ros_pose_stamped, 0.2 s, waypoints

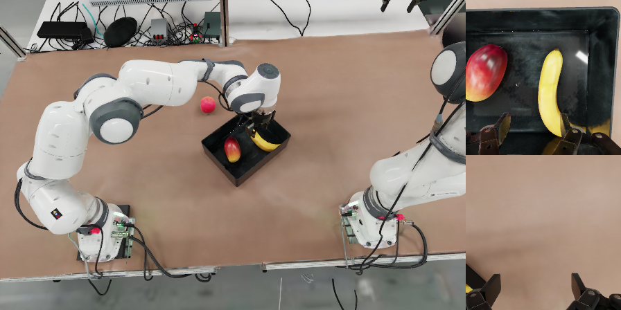R 579 -588 472, -5 2 -100, -6 -100 -2, 84. L 322 -114 130, 1 1 -100, 62 -78 0, 61. Camera -249 9 1076, 44 -1 -90, -4 -100 -1
right_pose: {position: {x: 0.5786, y: -0.5875, z: 0.4722}, orientation: {x: -0.999, y: 0.031, z: 0.025, w: 0.008}}
right_gripper: {position: 0.0838}
left_pose: {position: {x: 0.3221, y: -0.1145, z: 0.1301}, orientation: {x: -0.944, y: -0.331, z: -0.007, w: 0.004}}
left_gripper: {position: 0.0608}

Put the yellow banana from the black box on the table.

right_gripper: {position: 0.0837}
left_pose: {position: {x: 0.3242, y: -0.1477, z: 0.0661}, orientation: {x: -0.946, y: -0.325, z: -0.004, w: 0.001}}
left_gripper: {position: 0.0682}
